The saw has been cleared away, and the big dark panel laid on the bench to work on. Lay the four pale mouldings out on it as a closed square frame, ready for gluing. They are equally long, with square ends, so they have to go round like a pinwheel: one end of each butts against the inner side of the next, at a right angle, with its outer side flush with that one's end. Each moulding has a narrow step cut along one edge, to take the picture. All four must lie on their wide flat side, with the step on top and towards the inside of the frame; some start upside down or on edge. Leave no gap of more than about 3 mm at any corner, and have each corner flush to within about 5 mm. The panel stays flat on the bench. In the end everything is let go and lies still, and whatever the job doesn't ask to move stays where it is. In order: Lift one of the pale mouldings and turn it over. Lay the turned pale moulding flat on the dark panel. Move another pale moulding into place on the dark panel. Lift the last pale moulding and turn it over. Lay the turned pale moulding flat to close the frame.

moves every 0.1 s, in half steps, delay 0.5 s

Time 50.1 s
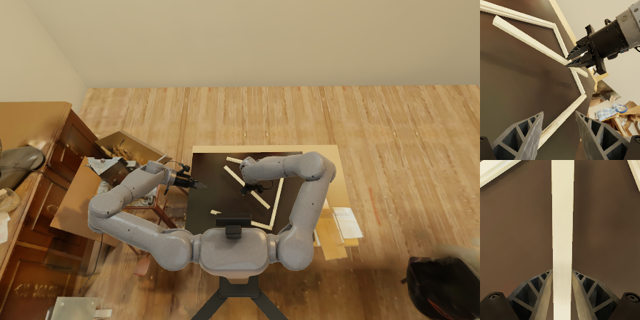C561 R510817372500600499428499430017e564703348 L454796368586551495541425448033e378718312

R468522444477520532490e539526494
R457520436473526541490e549534489
R448512430470530548490e559540482
R442498430469534557490e565544476
R439482437470538561490e568546469
R442464451471540564490e570548463
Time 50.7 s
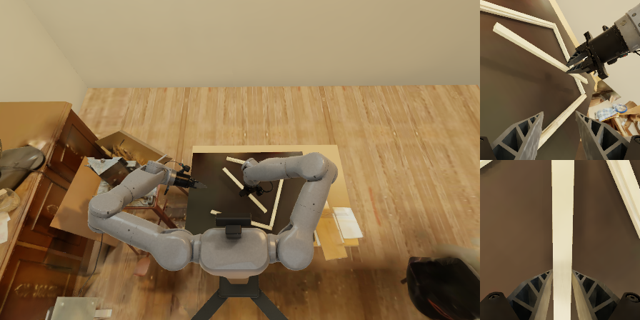C561 R506818367489599492426486435017e568705347 L454796368586551495541425448033e378718312

R449448467473542564490e568548458
R464438483477542564490e567546451
R478430496482544562490e562544447
R495426507486544557490e557540443
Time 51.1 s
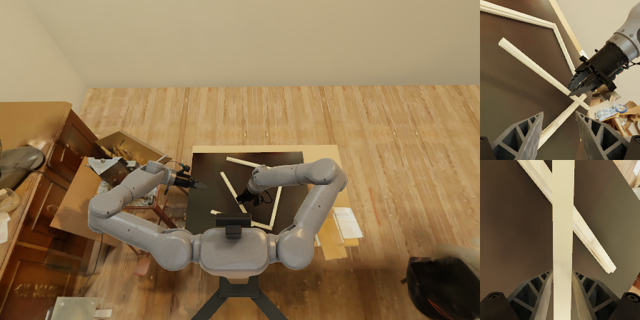C561 R493819354450584480427447457017e578712344 L454796368586551495541425448033e378718312

R509426514490542554490e551534443
R522432520494538547490e543530446
R529442518497534540490e535524449
R530452516498528532490e528518457
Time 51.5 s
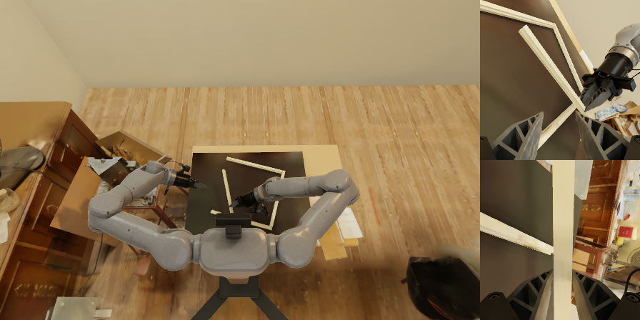C561 R483806348413548488453413487017e591721336 L454796368586551495541425448033e378718312

R526466510500522522490e519512467
R519482507499514513490e513508479
R508494501499506504490e506504490
hold
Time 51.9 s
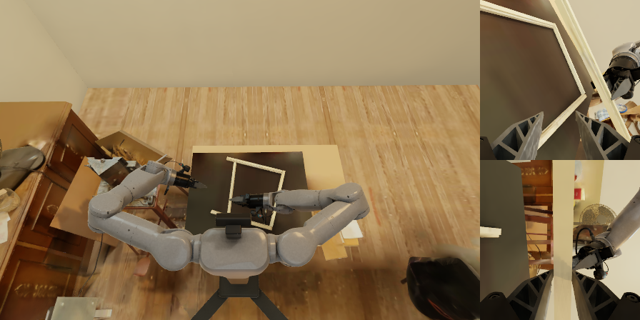C561 R484791351402513512487401500017e600727326 L454796368586551495541425448033e378718312

hold
hold
hold
hold
